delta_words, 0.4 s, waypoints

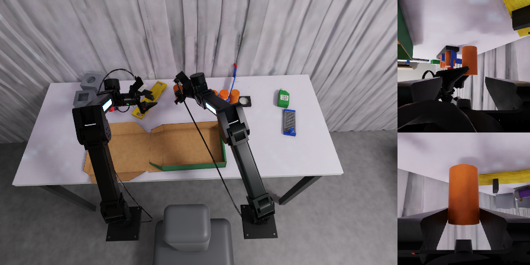R -112 894 762, -64 51 58, -67 0 -74, 46. L -233 867 691, 82 41 39, -43 1 90, 70. Camera 1004, -1 87 50, 100 2 0

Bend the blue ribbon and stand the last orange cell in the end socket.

R right 147 up 36 away 54 tipaway 9 ccw 3 tipleft 1 close 46 L right 157 down 28 away 33 tipaway 1 close 1
